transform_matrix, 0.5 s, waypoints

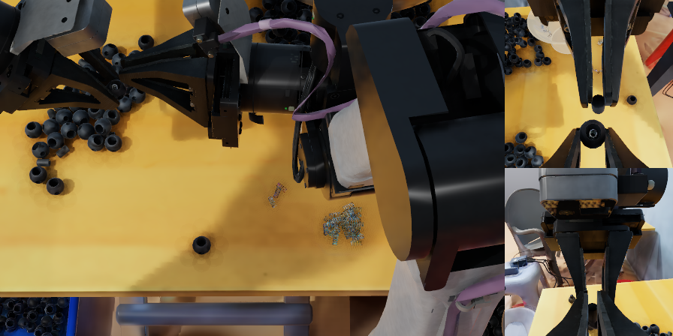R 270 23 189, 7 100 -1, 100 -7 -3, 6. L 275 55 156, -6 -78 -62, -100 7 1, 16. Camera -150 -74 755, 50 0 -87, 0 -100 0
right matrix: 0.026 0.997 0.073 0.270 0.003 -0.074 0.997 0.023 1.000 -0.026 -0.005 0.189; gripper: 0.006
left matrix: -0.033 -0.998 -0.058 0.275 -0.622 0.066 -0.780 0.055 0.782 0.010 -0.623 0.156; gripper: 0.016

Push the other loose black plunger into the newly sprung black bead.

right matrix: 0.023 0.997 0.073 0.273 0.003 -0.073 0.997 0.035 1.000 -0.023 -0.005 0.185; gripper: 0.000
left matrix: -0.033 -0.998 -0.058 0.275 -0.622 0.066 -0.780 0.055 0.782 0.010 -0.623 0.157; gripper: 0.000
